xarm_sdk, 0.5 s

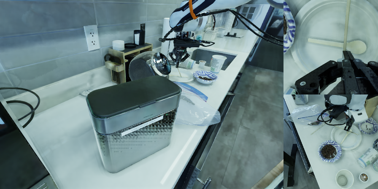R 726 -26 80, 2 -1 -100, 50 87 0, 4. Camera 86 570 405, 74 -39 -55, -46 -89 2
arm.set_servo_cartesian([726.2, -26.0, 79.9, 179.8, 1.0, 150.3])
arm.set_gripper_position(36)

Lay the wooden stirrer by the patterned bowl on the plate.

arm.set_servo_cartesian([758.5, -26.3, 38.2, 180.4, 0.2, 153.3])
arm.set_gripper_position(0)
